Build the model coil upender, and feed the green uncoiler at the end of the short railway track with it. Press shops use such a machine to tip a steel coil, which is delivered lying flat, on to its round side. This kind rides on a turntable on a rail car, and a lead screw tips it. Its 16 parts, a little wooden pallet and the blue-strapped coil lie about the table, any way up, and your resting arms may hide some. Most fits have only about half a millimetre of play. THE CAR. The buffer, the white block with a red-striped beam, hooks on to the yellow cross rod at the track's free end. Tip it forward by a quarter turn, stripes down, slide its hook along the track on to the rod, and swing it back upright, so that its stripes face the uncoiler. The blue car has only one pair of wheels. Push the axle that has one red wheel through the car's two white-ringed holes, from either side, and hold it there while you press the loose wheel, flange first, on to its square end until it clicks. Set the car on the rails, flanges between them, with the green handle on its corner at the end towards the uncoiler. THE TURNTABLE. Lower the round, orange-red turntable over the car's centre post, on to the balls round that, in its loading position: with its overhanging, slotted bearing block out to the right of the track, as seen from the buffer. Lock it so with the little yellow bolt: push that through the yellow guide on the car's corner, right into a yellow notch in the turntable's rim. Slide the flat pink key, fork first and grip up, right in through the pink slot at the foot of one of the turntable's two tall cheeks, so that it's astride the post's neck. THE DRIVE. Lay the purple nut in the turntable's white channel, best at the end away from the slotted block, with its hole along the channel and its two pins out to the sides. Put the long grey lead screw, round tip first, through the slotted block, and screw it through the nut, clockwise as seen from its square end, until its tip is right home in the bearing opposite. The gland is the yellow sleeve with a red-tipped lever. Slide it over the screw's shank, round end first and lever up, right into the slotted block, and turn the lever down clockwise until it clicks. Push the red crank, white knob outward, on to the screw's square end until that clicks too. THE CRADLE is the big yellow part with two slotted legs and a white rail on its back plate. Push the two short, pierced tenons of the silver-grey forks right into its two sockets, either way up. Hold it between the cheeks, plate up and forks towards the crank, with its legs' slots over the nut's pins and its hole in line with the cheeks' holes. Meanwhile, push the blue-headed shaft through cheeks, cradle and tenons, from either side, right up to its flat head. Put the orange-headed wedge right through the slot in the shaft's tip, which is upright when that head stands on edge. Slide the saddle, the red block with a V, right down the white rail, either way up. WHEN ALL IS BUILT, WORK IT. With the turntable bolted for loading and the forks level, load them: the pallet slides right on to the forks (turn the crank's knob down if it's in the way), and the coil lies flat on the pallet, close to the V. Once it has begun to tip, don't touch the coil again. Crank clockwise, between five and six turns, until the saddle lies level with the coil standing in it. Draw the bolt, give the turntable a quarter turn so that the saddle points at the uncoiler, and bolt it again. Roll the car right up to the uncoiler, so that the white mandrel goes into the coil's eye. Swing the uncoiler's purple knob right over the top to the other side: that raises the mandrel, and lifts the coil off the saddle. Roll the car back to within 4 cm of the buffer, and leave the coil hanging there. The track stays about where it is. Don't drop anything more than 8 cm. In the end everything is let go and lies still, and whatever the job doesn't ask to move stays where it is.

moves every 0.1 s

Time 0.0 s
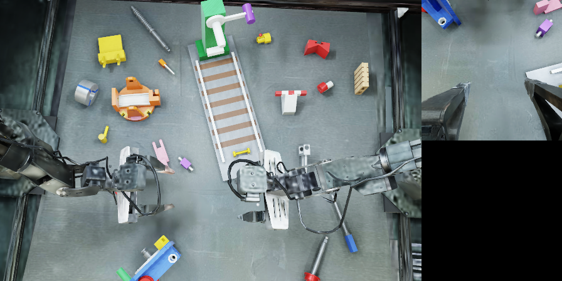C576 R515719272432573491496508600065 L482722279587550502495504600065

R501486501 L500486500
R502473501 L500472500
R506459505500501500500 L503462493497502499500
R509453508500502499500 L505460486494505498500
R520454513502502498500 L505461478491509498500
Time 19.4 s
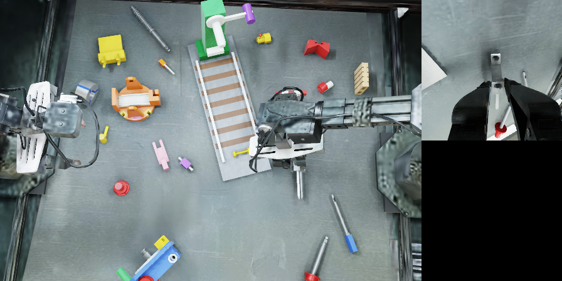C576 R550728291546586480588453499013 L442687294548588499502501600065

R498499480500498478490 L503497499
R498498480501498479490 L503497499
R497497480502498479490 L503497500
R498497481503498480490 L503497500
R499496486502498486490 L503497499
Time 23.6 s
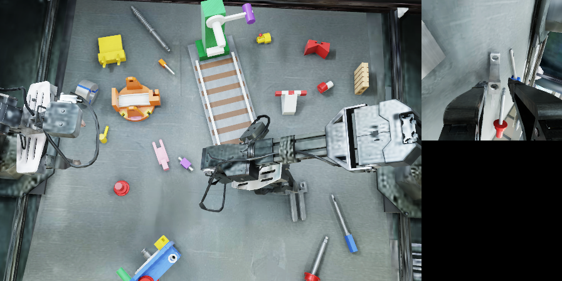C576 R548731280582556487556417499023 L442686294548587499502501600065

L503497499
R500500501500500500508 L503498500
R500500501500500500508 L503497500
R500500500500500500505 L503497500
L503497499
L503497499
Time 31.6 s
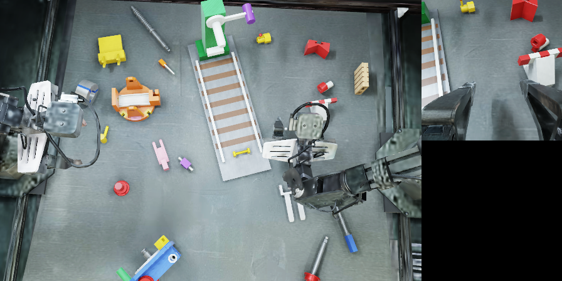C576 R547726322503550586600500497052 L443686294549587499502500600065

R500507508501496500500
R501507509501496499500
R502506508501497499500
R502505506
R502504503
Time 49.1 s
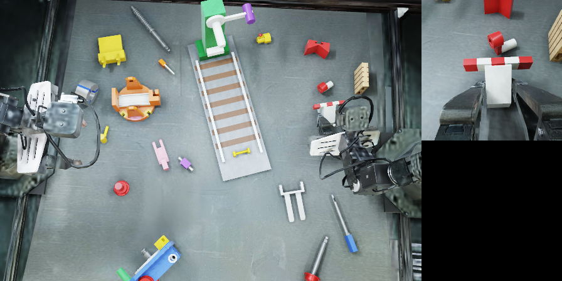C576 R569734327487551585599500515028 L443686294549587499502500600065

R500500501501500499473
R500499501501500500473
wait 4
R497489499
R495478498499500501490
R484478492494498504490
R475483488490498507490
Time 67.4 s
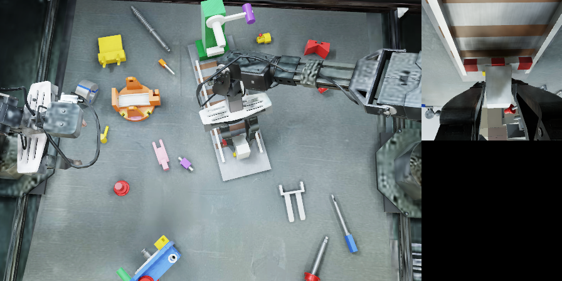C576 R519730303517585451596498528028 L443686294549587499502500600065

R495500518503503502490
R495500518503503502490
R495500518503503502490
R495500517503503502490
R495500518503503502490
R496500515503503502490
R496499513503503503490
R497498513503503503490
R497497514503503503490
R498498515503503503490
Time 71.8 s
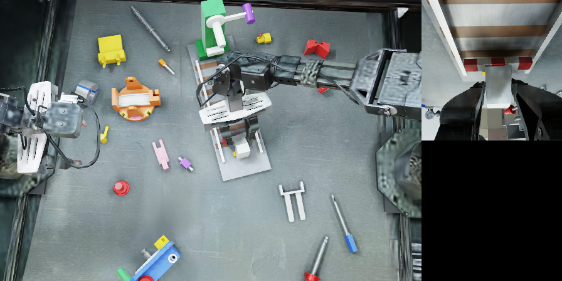C576 R519730303516586451596498528028 L443686294549587499502500600065

R495501517502503502490
R495500516502503502490
R496501515502503502490
R497500512502502502490
R497501512502502501490
R498500512506503503490
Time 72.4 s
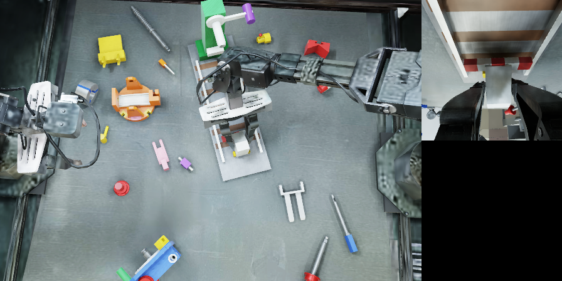C576 R518730304515586451596498528028 L443686294549587499502500600065

R499500512510503504490
R500500514514503504490
R501501514515502504490
R501500513518502505490
R501499511521502507490
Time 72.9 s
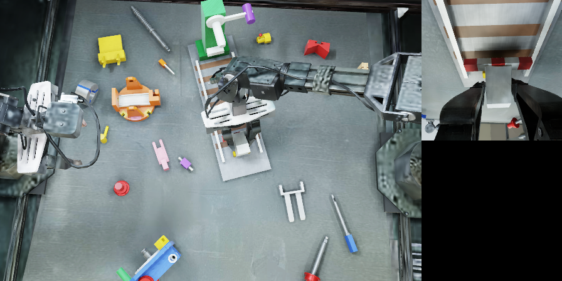C576 R518730304510594466597499526028 L443686294549587499502500600065

R501499510523501507490
R501499510524501507490
R500499509524501507490
R500499509524501508490
R500499509523501508490
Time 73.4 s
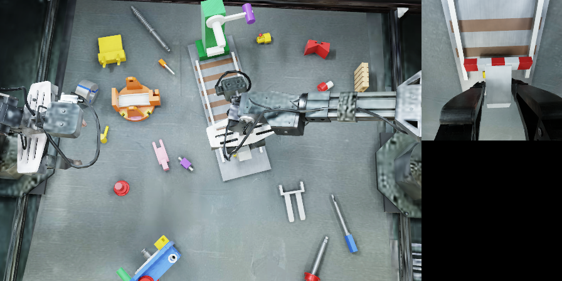C576 R519729302502600498597499525028 L443686294549587499502500600065

R499499507523501508490
R499499507522501507490
R498499506522500507490
R499499505522500507490
R499499504522499507490
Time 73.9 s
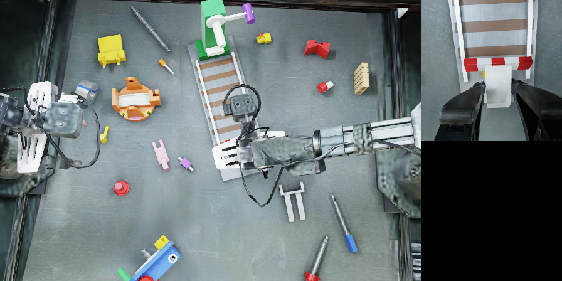C576 R519730301493596529597500523028 L443686294549587499502500600065

R498499503522499507490
R498499503522499506490
R499500502522499506490
R498500501522499506490
R498499502516499504490
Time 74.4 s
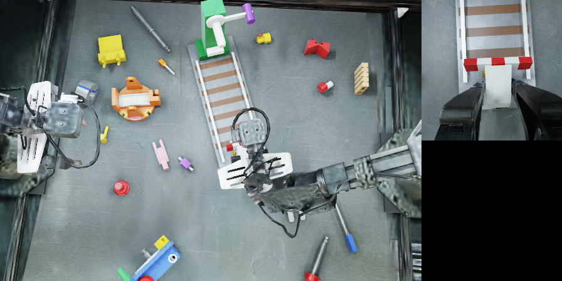C576 R520730299486582556597501523028 L443686294549587499502500600065

R498500501515499504490
R498501500517499505490
R499501501514499504490
R499502501516499503490
R500503499518499504490
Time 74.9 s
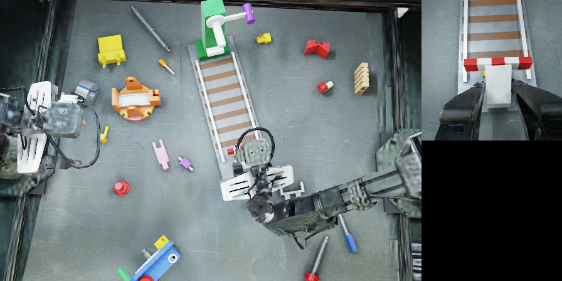C576 R520731298482567572597501524028 L443686294549587499502500600065

R500504500522499505490
R500504500522499506490
R500504501515499504490
R499502501507500502490
R500501502
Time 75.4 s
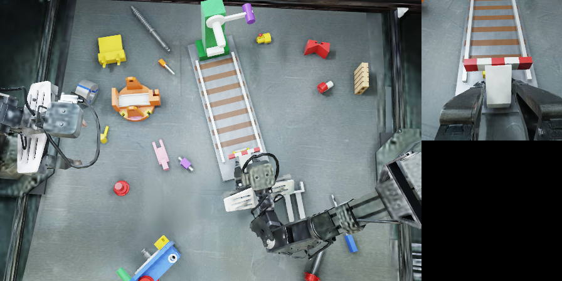C576 R520732298478550584597500525028 L443686294549587499502500600065

hold
R500501502
R499501502
R500501502
R500501502
R499500502
R499500502
R499501502
hold
R499501502
R500501502
hold
hold
R500501502
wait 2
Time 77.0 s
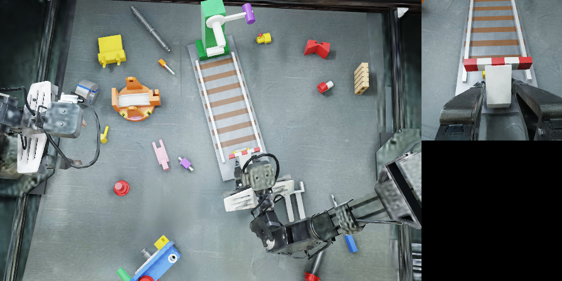C576 R520732298478549584597500525028 L443686294549587499502500600065

R499500501501500500517
R500501502501500500517
R499501501500500500515
R499499501
R498498501
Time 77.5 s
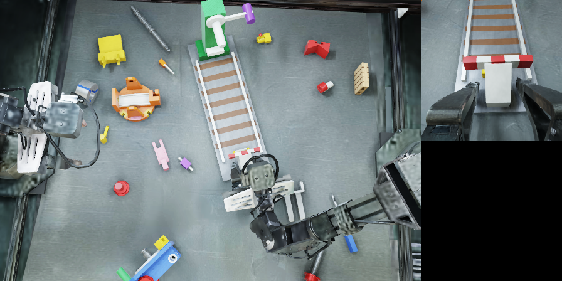C576 R520733298478549584597499525044 L443686294549587499502500600065

R499498501
R499498501
R499498501
R499498501
R499498501
R499498501
R499498501
R499498501
R500498501
R499497501
R499498501
R499498501
R499498501
R499498501
R499498501
R499498501
R499498501
R499498501
R499498501
R499498501
R499497501
R499498501
R499498501
R499498501
R499497501
R499498501
R499498501
R501491489 L495502493493496500474
R503484477500498500500 L490505485486493501474
R501478468498494499500 L487506481482491501485
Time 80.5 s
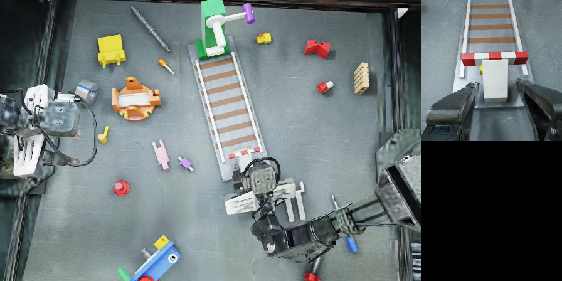C576 R521731295479549585597498525044 L441686291549587492498510599040

R497476464495490499500 L487506479480491501500
R492475467494486499500 L487505479480491501500
R489476471493483498500 L488503479480491501500
R487477472493480498500 L489503479480491502500
R488477473493478498500 L489501479480491502500
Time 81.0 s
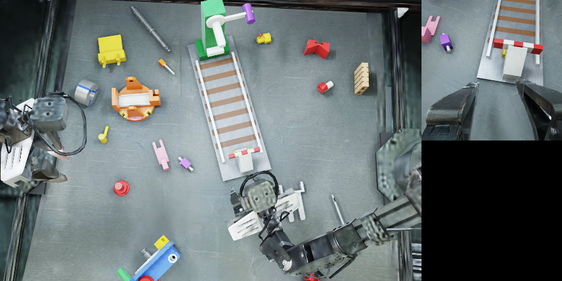C576 R518723282464558573589497546044 L436687282549583473484539591040

R488477473494477498500 L490500478479491502500
R489476472495476499500 L491499478479491502500
R491475472495476500500 L492497479479491502500
R492474471496476500500 L492495480480491501500
R493473472498476501500 L493494480480492501500
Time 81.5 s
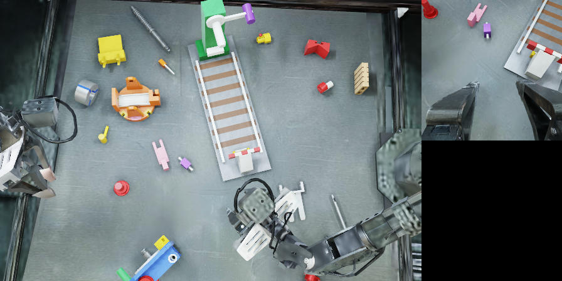C576 R513715272445564553568498573044 L432685273551573455472564572040

R494472471498476501500 L494494480479493502500
R496470471499476502500 L495493481479493502500
R497469470499476503500 L497491482479492502500
R500469471500476504500 L501490482479493502500
R501469470500475505500 L505489482479493502500
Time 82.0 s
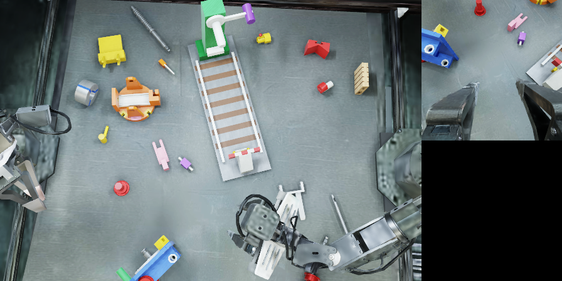C576 R512704261429563531540500592044 L430680265555559441463581545040

R503469471501475506500 L512488482479493503500
R504468471501476506500 L518488481479493504500
R506467472502477507500 L524492481480493506500
R508467472503477507500 L527495481481492508500
R506477480502484505500 L528499482482491510500
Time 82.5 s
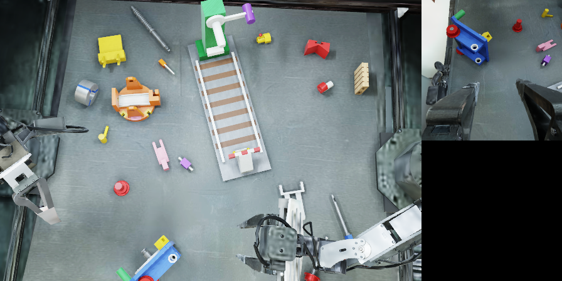C576 R513692251418557507508498600044 L439675257559543432452587514040

R503488488500492503500 L527503483483490510500
R502496494500497501500 L527508484484489511500
R501497496 L526511485485488512500
R501498496 L524516486487488514500
R501496496 L522520487489487514500
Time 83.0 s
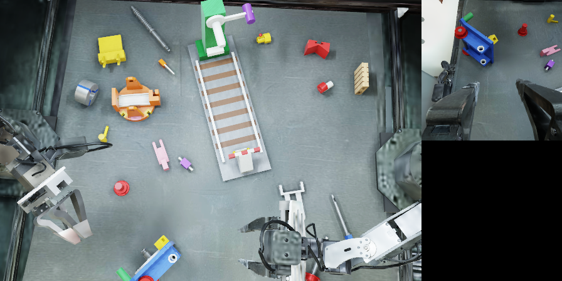C576 R513690249417556505504498600044 L451678251564539434438577485040

R501497496 L520525489491486514500
R501497496 L518528490492485514500
R501497496 L515532492494485514500
R501497496 L512536494496484514500
R501497496 L508539496498483513500
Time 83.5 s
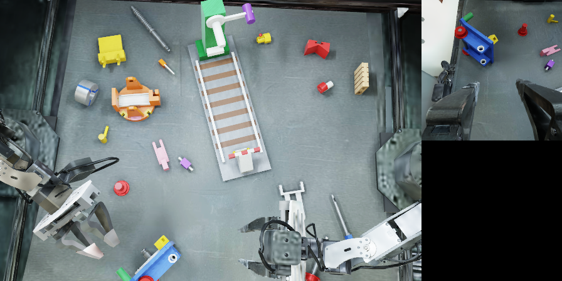C576 R513690249417556505504498600044 L459690247570546445430559461040

R501497496 L506541498500483513500
R501497496 L501543501502483513500
R501497496 L498543505504483512500
R501497496 L498529505503488508500
R501496496 L497525505503491506500
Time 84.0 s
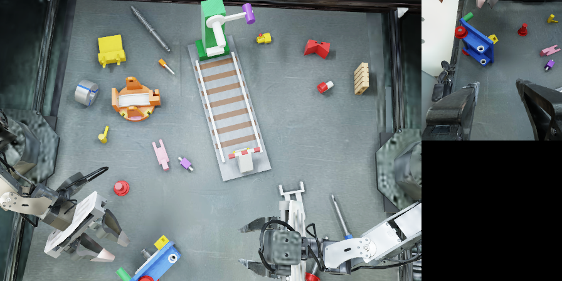C576 R513690249417556505504498600044 L460706247572559463432549446040

R501497496 L498523506504491505500
R501497496 L497523506504492504500
R501497496 L497516503503495503500
R501497496 L499513502503497501500
R501497496 L501511501502498501500
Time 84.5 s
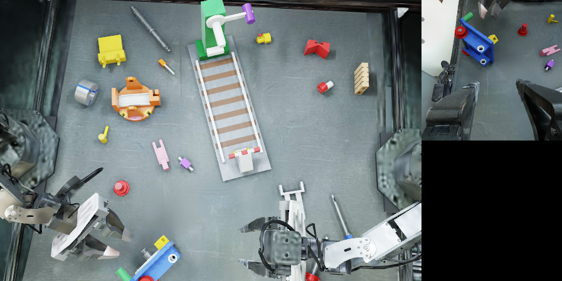C576 R513690249417556505504498600044 L460714249572565474435548441040

R501497496 L502509500501499500500
R501497497 L502507500501499500500
R500497498 L503506500
R500497498 L503506500501499500500
R500499498 L503506500501499500500
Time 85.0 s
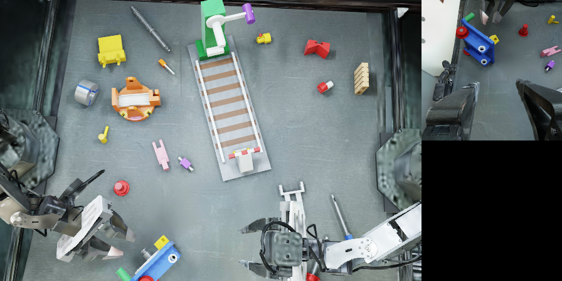C576 R514690249417556504504498600044 L461718249571566477436549441040

R500498498 L502502499
R500498498
R500498498 L501497499
L501497499
R500498498 L501497499
R500498498 L501497499
R500498498 L501497499
R500498498 L500497500
L500497500
R501499498 L501496500
L500497500
R500498499 L500497499
R500499498 L500497499
L500497500
L500497500
L500497500
R500498499 L500497500
L500496499
L501497499
L500497500
L500497500
L500497500
L500497500
L500497499
L500497500
L500497500
L500497500
L500497500
L501496500
L500497500
L500497500
L500497499
L500496499
L500497500
L500497499
L500496499
L500497500
L500497499
L500497500
L501497500
L500496499
L500497500
L500497500
L500497500
L501496500
L500497500
L500496499
L500497500
L500497500
L500497499
L500497500
L500497499
L506503497
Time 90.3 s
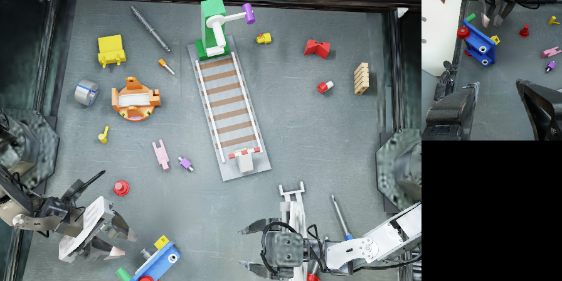C576 R514690249417555503503498600044 L462720249571566477436549441040

L510506495498500500500
L511507495
L511505496
L509505497
L509503498
